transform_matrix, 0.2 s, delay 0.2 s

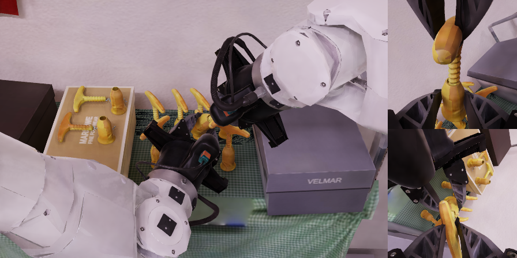R 530 -19 262, 48 40 -78, 58 52 63, 14. L 562 13 203, 95 -29 -11, -30 -75 -58, 28. Camera 14 5 728, 71 3 -70, 3 -100 -2
right matrix: -0.659 0.579 0.481 0.530 0.752 0.523 0.401 -0.019 -0.019 0.625 -0.780 0.262; gripper: 0.014
left matrix: -0.082 -0.299 0.951 0.562 -0.589 -0.755 -0.288 0.013 0.804 -0.584 -0.115 0.203; gripper: 0.028

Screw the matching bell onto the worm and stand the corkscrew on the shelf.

right matrix: -0.658 0.579 0.481 0.531 0.753 0.521 0.402 -0.020 -0.017 0.627 -0.779 0.262; gripper: 0.036
left matrix: -0.082 -0.299 0.951 0.562 -0.589 -0.755 -0.288 0.013 0.804 -0.583 -0.114 0.203; gripper: 0.000
